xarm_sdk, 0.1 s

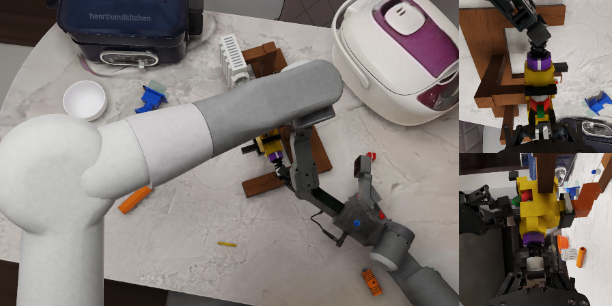R 393 -54 185, 44 90 2, -3 3 -100, 22. L 486 -1 234, 21 14 -97, -49 87 2, 18. Camera 178 29 949, 30 5 -95, 16 -99 0
right.set_servo_cartesian([393.0, -54.4, 185.3, -89.0, 2.5, -26.3])
right.set_gripper_position(264)
left.set_servo_cartesian([486.3, -0.9, 233.7, 178.9, 14.8, -151.0])
left.set_gripper_position(219)

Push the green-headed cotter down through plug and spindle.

right.set_servo_cartesian([393.0, -54.4, 185.3, -89.1, 2.4, -26.1])
right.set_gripper_position(0)
left.set_servo_cartesian([486.1, -2.7, 242.0, 179.3, 14.8, -150.9])
left.set_gripper_position(217)
